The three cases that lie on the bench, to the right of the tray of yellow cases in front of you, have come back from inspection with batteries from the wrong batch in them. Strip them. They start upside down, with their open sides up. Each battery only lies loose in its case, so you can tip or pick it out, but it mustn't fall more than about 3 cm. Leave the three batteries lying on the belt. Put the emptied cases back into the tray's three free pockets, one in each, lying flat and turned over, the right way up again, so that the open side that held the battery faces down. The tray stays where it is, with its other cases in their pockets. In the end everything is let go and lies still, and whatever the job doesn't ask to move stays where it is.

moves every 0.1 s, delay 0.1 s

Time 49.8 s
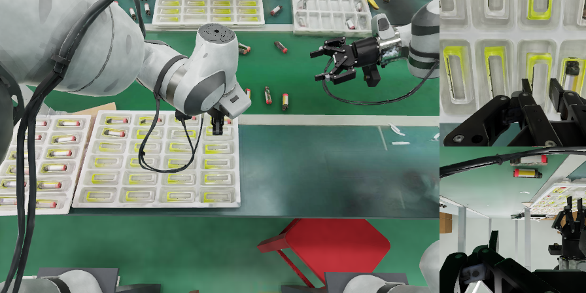C564 R569649385408540501499500400087e656581275 L500673344500600499502501600026e443535273

L501506501
L501507502
L501506502
L501506502
L500504501
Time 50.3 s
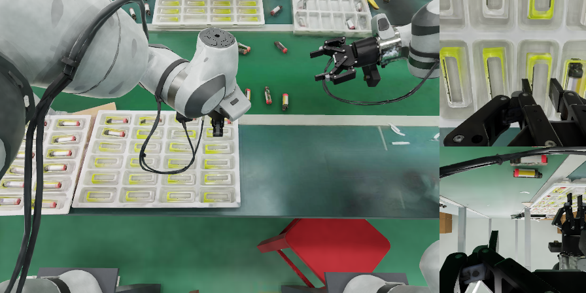C564 R569649385408540501499500400087e656581275 L501675344500600499502501600026e443536274

L501503501
hold
hold
hold
L500500501500499500516
L500500501500499500516
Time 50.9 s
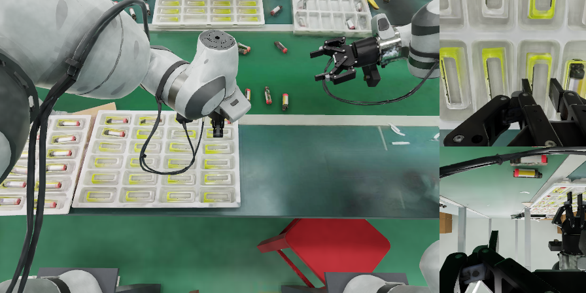C564 R569649385408540501499500400087e656581275 L501676345500600500502500600026e444536274

L500500501500500500516
L500500500500500500508
L500493500
L500485500
L500475499
